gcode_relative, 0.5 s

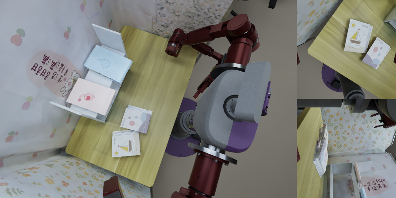R 44 -160 110, 31 94 13, -4 -13 99, 92. L 276 417 423, 27 -2 -96, 62 -76 19, 92. Camera 243 190 1043, 8 -21 -97, -93 -36 0

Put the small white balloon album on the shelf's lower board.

T1 G91 G1 X5.6 Y-14.0 Z-94.4 A-7.2 B2.3 C-0.4 S92.0
